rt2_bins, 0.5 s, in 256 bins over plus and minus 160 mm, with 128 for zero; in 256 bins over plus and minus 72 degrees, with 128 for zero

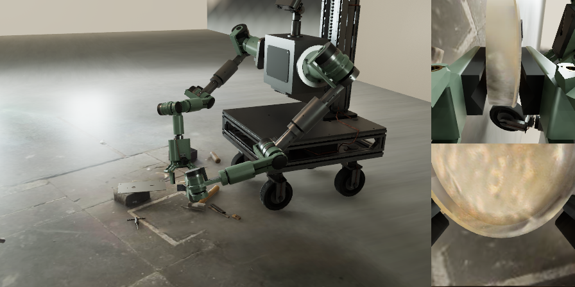R 497 40 144, 5 31 -95, 97 21 11, 75. L 489 98 166, -12 -94 -30, -3 -30 95, 19. Camera 930 1680 946, -32 -88 -34, -94 34 0

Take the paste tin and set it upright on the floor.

0 129 128 128 128 128 128 22 128 128 127 128 128 128 255
